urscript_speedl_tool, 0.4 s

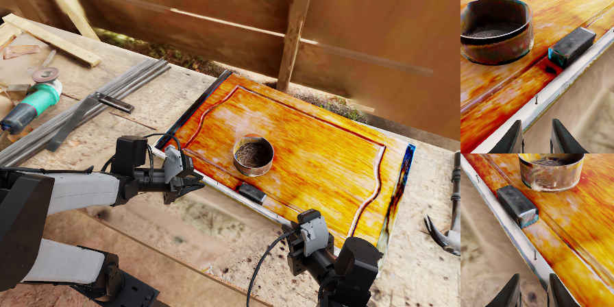R 138 614 212, -39 43 82, 90 0 43, 21. L -82 616 338, 88 43 21, 24 -1 -97, 21. Camera 691, 0 82 57, 100 0 0

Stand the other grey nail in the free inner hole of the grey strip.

speedl(in_tool([0.003, 0.000, -0.025, 0.00, -0.03, 0.00]), a=5) # right
rq_move(199) # right
speedl(in_tool([0.002, 0.000, -0.023, 0.00, -0.03, -0.01]), a=5) # left
rq_move(202) # left
